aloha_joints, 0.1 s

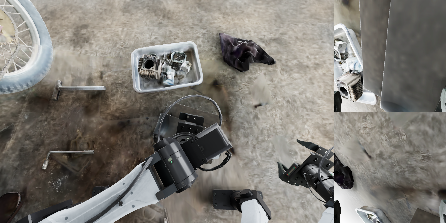R joints -59 55 48 -59 -28 63, 176 -393 177, 59 -7 -81, -72 41 -56, 97. L joints -60 94 92 -65 -21 46, 241 -41 234, 49 -13 -86, -84 17 -51, 97. Camera 157 3 726, 30 5 -95, 1 -100 -5
[-1.046, 1.642, 1.604, -1.137, -0.370, 0.806, 0.98, -1.027, 0.958, 0.842, -1.026, -0.487, 1.091, 0.99]

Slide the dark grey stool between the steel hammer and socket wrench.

[-1.127, 1.719, 1.682, -1.131, -0.449, 0.746, 0.99, -1.043, 0.968, 0.890, -1.032, -0.452, 1.075, 1.00]
